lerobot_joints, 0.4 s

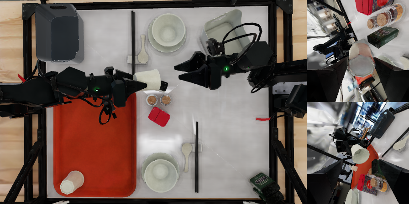R joints -28 100 22 77 -36 61, 93 -75 154, -13 99 0, 47 6 -88, 79. L joints 10 84 34 28 2 118, 67 44 158, 12 -93 -35, 40 36 -84, 54. Camera 6 -9 697, 0 3 -100, -1 -100 -3
{"right_j1.pos": -28.4, "right_j2.pos": 100.1, "right_j3.pos": 21.8, "right_j4.pos": 77.1, "right_j5.pos": -35.9, "right_j6.pos": 60.7, "right_grip.pos": 99, "left_j1.pos": 9.5, "left_j2.pos": 83.8, "left_j3.pos": 34.4, "left_j4.pos": 28.1, "left_j5.pos": 2.5, "left_j6.pos": 117.6, "left_grip.pos": 68}

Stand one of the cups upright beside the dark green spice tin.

{"right_j1.pos": -28.3, "right_j2.pos": 100.4, "right_j3.pos": 21.7, "right_j4.pos": 77.7, "right_j5.pos": -35.9, "right_j6.pos": 61.2, "right_grip.pos": 100, "left_j1.pos": 11.9, "left_j2.pos": 104.7, "left_j3.pos": 28.9, "left_j4.pos": 74.1, "left_j5.pos": 4.9, "left_j6.pos": 118.0, "left_grip.pos": 17}
